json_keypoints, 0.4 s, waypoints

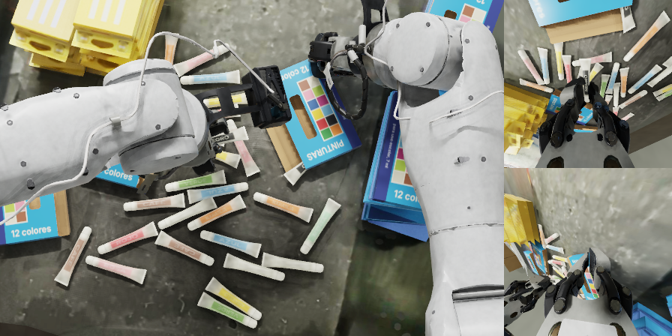R 563 -35 28, 20 54 -81, 15 -84 -52, 0. L 421 84 55, 12 -18 -98, -92 -40 -4, 5. Camera 234 4 1051, 16 2 -99, 13 -99 0
{"right": {"points": [538.5, -99.8, 125.8, 561.4, -26.2, 33.3, 564.3, -43.0, 22.8]}, "left": {"points": [406.8, 105.7, 171.9, 410.1, 79.2, 54.3, 432.8, 89.1, 55.3]}}

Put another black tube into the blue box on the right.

{"right": {"points": [538.3, -99.8, 125.9, 561.2, -26.2, 33.4, 564.1, -43.0, 22.9]}, "left": {"points": [422.6, 75.2, 165.2, 431.5, 51.2, 47.5, 447.3, 66.3, 47.6]}}
